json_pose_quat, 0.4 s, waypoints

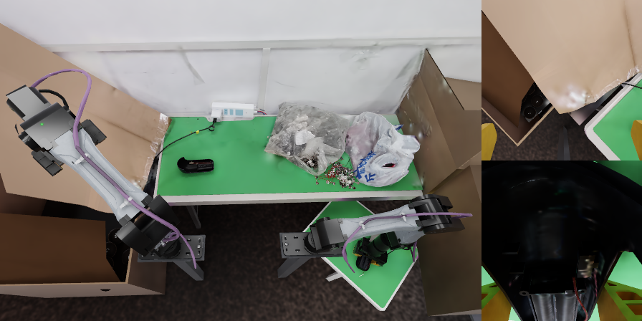R 2 -519 -257, -15 8 -99, -50 -86 1, 55. L 183 429 328, 36 39 -85, 74 -67 0, 92. Camera -194 20 899, 51 -2 -86, -3 -100 1
{"right": {"position": [0.002, -0.519, -0.257], "rotation": [0.019, -0.962, 0.261, 0.082], "gripper": 0.055}, "left": {"position": [0.183, 0.429, 0.328], "rotation": [0.110, -0.879, -0.390, -0.251], "gripper": 0.092}}

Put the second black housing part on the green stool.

{"right": {"position": [0.003, -0.519, -0.257], "gripper": 0.093}, "left": {"gripper": 0.093}}
